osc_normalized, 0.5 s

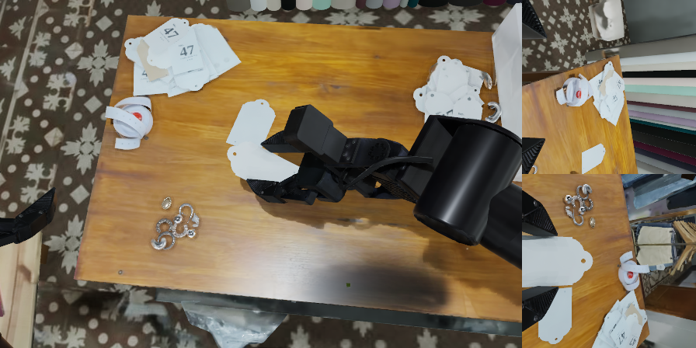R 412 87 110, 25 72 -65, 94 -34 -1, 59. L 378 426 167, 75 -36 -56, -41 -91 3, 103. Camera 151 26 879, 31 8 -95, 3 -100 -7

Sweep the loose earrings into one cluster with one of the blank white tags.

[-0.059, -0.013, -0.316, -0.488, 0.173, -0.016, 0.12, 0.000, 0.000, 0.000, 0.000, 0.000, 0.000, -1.00]
